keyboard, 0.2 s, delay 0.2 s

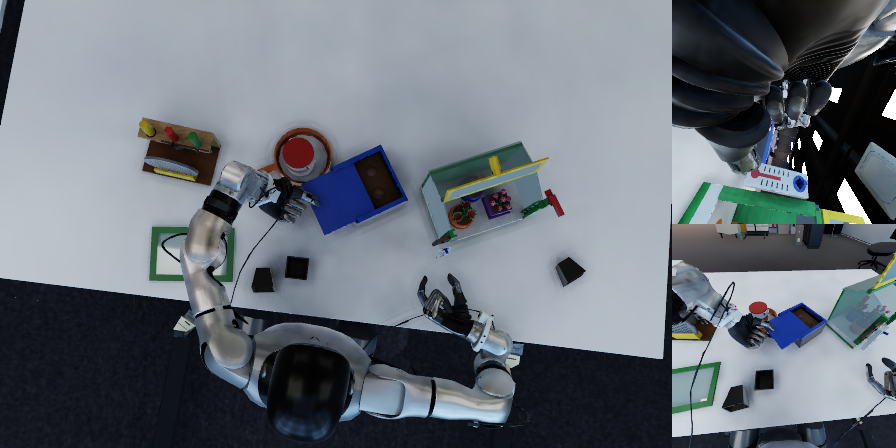R 198 1399 97, -10 -7 99, 99 -3 10, 39, tips -14 -71 135, -14 -123 132, 0 -81 80, 14 -82 76, 29 -85 72. L -39 1407 246, 97 8 -24, -7 100 4, 25, tips -7 73 133, -10 112 132, -1 80 80, 14 84 74, 31 84 74. Camera 1461, 0 99 15, 100 0 0

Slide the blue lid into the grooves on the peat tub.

R> z2 L> z7
